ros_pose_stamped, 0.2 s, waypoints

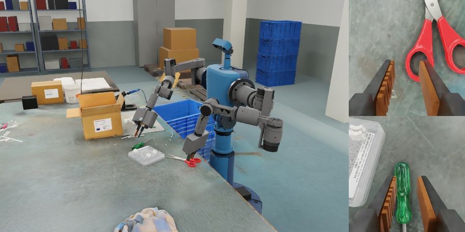R 561 13 78, 53 32 -79, 52 -85 0, 18. L 367 331 52, 14 -28 -95, -88 -48 1, 21. Camera 942 1678 811, -32 -88 -34, -94 34 0
right_pose: {position: {x: 0.5613, y: 0.0130, z: 0.0779}, orientation: {x: -0.909, y: -0.257, z: -0.315, w: 0.089}}
right_gripper: {position: 0.0175}
left_pose: {position: {x: 0.3665, y: 0.3311, z: 0.0520}, orientation: {x: 0.849, y: -0.504, z: 0.135, w: 0.085}}
left_gripper: {position: 0.0207}

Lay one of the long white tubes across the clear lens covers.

right_pose: {position: {x: 0.5626, y: 0.0108, z: 0.0775}, orientation: {x: -0.909, y: -0.259, z: -0.317, w: 0.087}}
right_gripper: {position: 0.0155}
left_pose: {position: {x: 0.3665, y: 0.3311, z: 0.0520}, orientation: {x: 0.849, y: -0.504, z: 0.136, w: 0.086}}
left_gripper: {position: 0.0199}
